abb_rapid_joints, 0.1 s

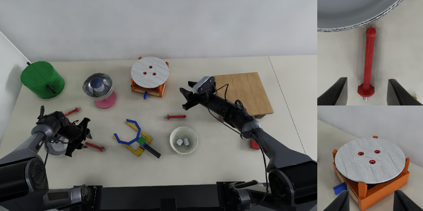R joints 12 87 -44 -63 -32 49, 385 -120 232, 72 61 -35, 65 -76 0, 39. L joints 13 90 -41 -11 52 -51, 218 316 74, -5 -15 -99, 94 -33 0, 35. Camera -1 -2 857, 44 0 -90, -2 -100 -1
T_ROB_R: MoveAbsJ [12.3,86.8,-44.2,-62.5,-32.0,48.5], vmax, fine, tool0;
T_ROB_R: g_MoveTo 39.4;
T_ROB_L: MoveAbsJ [13.3,90.1,-41.4,-11.4,51.6,-50.9], vmax, fine, tool0;
T_ROB_L: g_MoveTo 35.1;

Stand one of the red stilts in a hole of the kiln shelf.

T_ROB_R: g_MoveTo 39.7;
T_ROB_L: MoveAbsJ [12.9,91.4,-40.4,-11.9,49.3,-50.5], vmax, fine, tool0;
T_ROB_L: g_MoveTo 33.7;
